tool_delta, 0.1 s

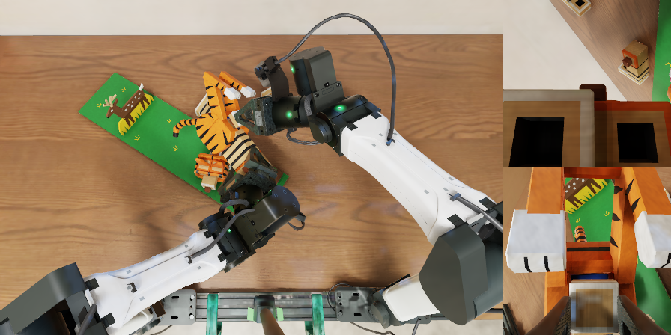R -13 569 308, -78 58 25, 61 60 52, 30. L -12 622 230, -7 40 91, -60 72 -36, 63. Camera 784, 0 95 33, 100 0 0

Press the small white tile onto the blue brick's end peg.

R491528512489498500470 L490481494504497495459
